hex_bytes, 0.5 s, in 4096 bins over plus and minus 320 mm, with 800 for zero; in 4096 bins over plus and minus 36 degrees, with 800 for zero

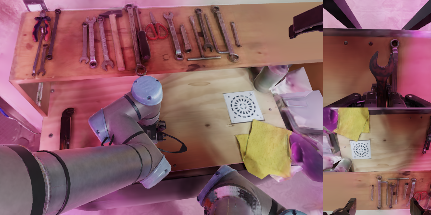R 327 319 353, -8 87 48, -99 -3 -12, 88. L -1 780 293, 0 100 0, -99 0 -14, 17. Camera 902, 6 88 46, 100 -7 0

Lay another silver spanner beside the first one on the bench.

8008008008008008000007CE7FC959800800800FFE
